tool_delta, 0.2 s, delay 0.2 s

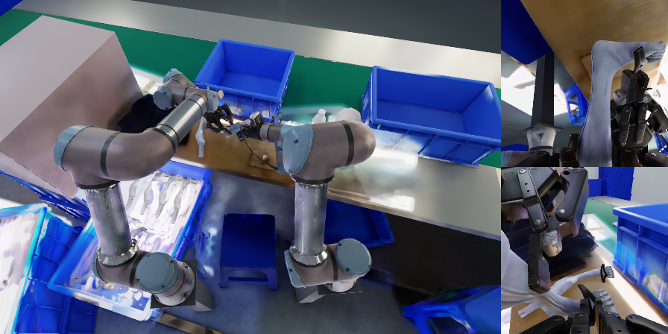R -71 913 782, -72 47 51, 59 2 81, 9. L -87 846 723, 74 56 -38, 53 -13 84, 36. Camera 1066, -1 85 53, 100 1 0

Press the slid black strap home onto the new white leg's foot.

R499500501500500500508 L500500500500500500483
